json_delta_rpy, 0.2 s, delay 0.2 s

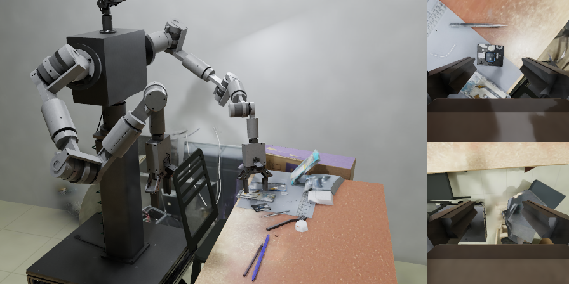R 397 -473 263, 1 2 -100, 2 -100 -2, 74. L 562 60 71, 15 -25 -96, -75 -65 5, 74. Camera 985 -1612 919, -32 88 -34, 94 34 0

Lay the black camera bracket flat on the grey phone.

{"left": {"position": {"x": 4.2, "y": 0.0, "z": -0.1}, "rotation": {"roll": -0.3, "pitch": -0.5, "yaw": -0.2}}}
